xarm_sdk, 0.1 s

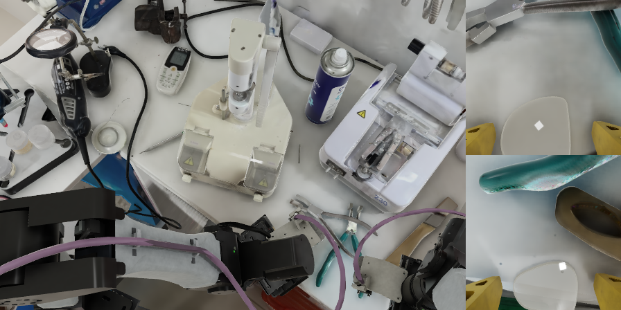R 226 -287 14, 0 -4 -100, 100 5 0, 67. L 219 -68 15, 45 -29 -84, -54 -84 0, 71. Camera 46 -47 831, 35 15 -92, 41 -91 0
right.set_servo_cartesian([226.3, -286.6, 14.4, -180.0, 2.3, 92.6])
right.set_gripper_position(601)
left.set_servo_cartesian([219.4, -68.1, 14.7, -179.9, -32.4, -32.9])
left.set_gripper_position(637)

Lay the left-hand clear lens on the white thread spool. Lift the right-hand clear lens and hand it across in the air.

right.set_servo_cartesian([225.1, -286.8, 12.6, -180.0, 2.3, 92.1])
right.set_gripper_position(596)
left.set_servo_cartesian([218.5, -63.2, 10.4, -179.5, -32.4, -33.1])
left.set_gripper_position(634)
